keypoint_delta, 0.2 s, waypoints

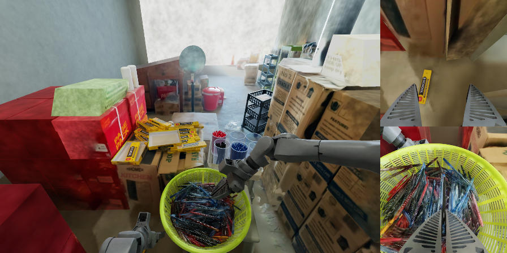R 102 636 448, -56 83 0, 2 1 100, 6. L -204 852 390, 0 86 50, 100 0 0, 119. Base. Camera 670, -1 51 86, 100 1 0

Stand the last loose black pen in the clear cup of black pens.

R501473507500501505500501496 L500500500500500500500500500 B500500500
